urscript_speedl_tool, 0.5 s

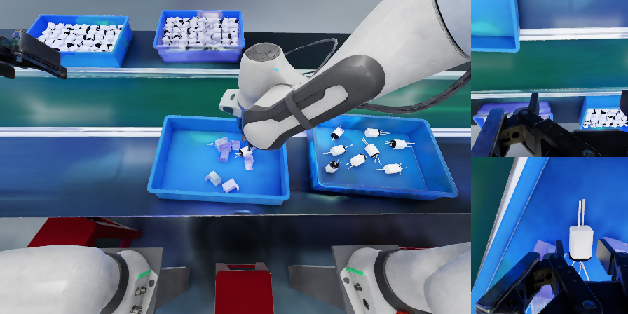R 54 600 364, -1 100 0, 44 0 -90, 42. L -351 269 305, -2 90 44, -100 -2 -2, 88. Camera 655, 2 89 46, 100 -2 0

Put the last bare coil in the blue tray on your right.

speedl(in_tool([0.001, 0.001, 0.000, 0.00, 0.00, 0.00]), a=5) # right
rq_move(134) # right
speedl(in_tool([0.000, 0.000, 0.000, 0.00, 0.00, 0.00]), a=5) # left
rq_move(1) # left
